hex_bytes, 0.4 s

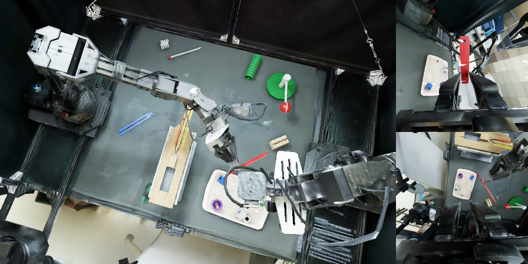R 153 592 8, -25 97 -5, 5 7 100, 21. L 103 691 88, 56 31 -77, -22 -84 -50, 20. Camera 936, 0 97 25, 100 0 0

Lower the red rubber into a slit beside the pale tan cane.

89583F81D67E7A34ADAA3800800800800800800FFF
